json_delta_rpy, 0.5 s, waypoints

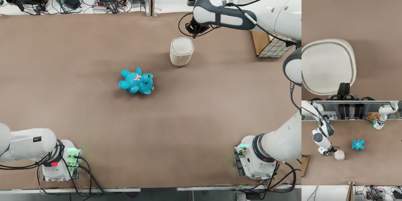R 591 302 233, -2 0 -100, 1 -100 0, 0. Camera -84 552 1039, 35 0 -94, -2 -100 -1

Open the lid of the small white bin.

{"arm": {"position": {"x": 4.0, "y": 9.3, "z": -16.2}, "rotation": {"roll": -0.8, "pitch": -1.0, "yaw": -0.6}}}
